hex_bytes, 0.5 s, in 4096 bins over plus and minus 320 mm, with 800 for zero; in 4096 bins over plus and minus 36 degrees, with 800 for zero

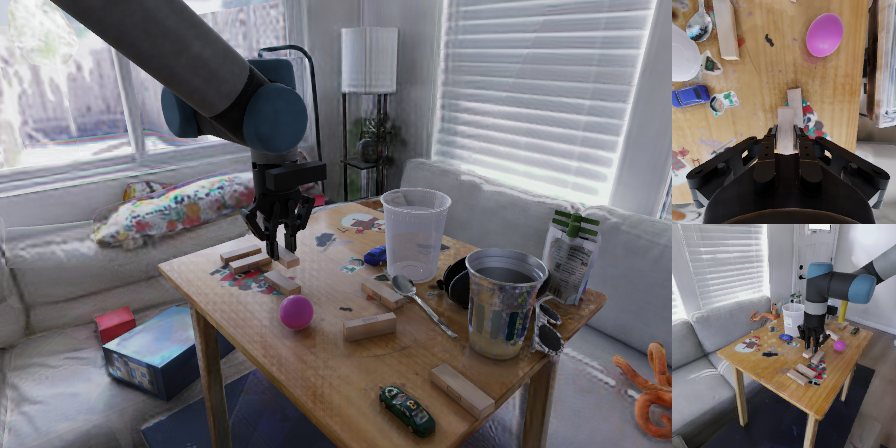R -99 328 679, 0 100 0, -81 0 -58, 23. Camera 388, -1 39 92, 100 2 0

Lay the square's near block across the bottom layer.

71289F802800800800FE9
